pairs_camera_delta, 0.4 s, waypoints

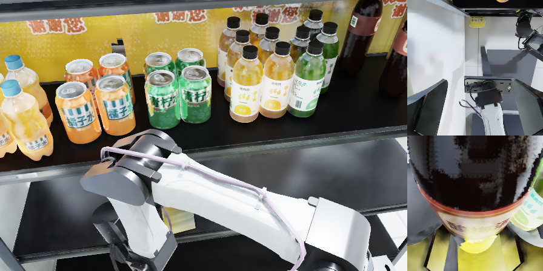R -151 158 862, 0 -55 84, 100 -5 -3, 62. L -359 -79 338, -9 34 94, 98 -12 13, 87. Camera 486, 0 -73 -69

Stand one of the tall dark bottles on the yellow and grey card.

R: position x=-17 y=-14 z=+14 rotation rx=+0.3 ry=-4.3 rz=-0.9 grip=-42 | L: position x=+0 y=+0 z=+0
